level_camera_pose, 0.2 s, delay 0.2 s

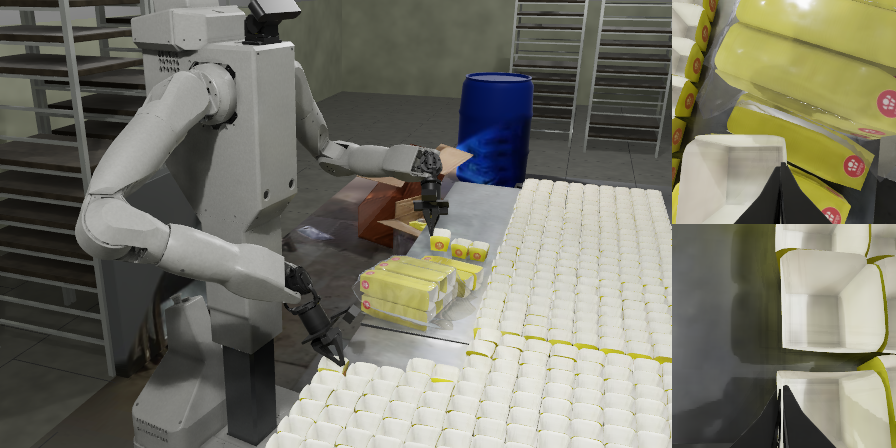R 9 840 1365, 51 82 -25, -33 -8 -94, 1. L 277 696 1833, -4 82 -57, -98 8 18, 0. Base. Camera 880, 0 34 94, 100 0 0
R502710591551582475467492406001 L569674708496582443402508518000 B500500500

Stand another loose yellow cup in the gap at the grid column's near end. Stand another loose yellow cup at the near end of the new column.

R504708589552581473466491406000 L565674698495582443402508519000
